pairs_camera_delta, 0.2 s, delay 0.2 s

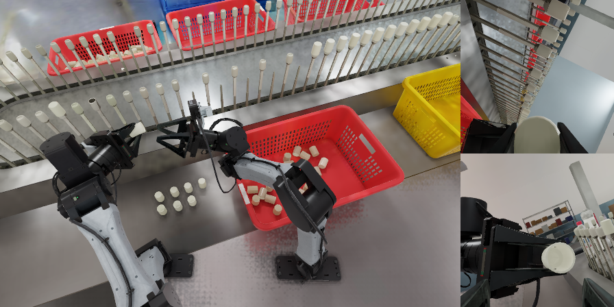R -176 -53 636, -92 -13 -36, -24 -55 80, 65. L -250 -57 634, 32 -64 70, -32 -77 -56, 28. Camera 874, -2 -54 -84

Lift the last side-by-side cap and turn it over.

R: position x=-33 y=-6 z=+3 rotation rx=-2.8 ry=+0.5 rz=+0.6 grip=+1 | L: position x=+8 y=+2 z=-5 rotation rx=+1.5 ry=+2.0 rz=+1.4 grip=-4
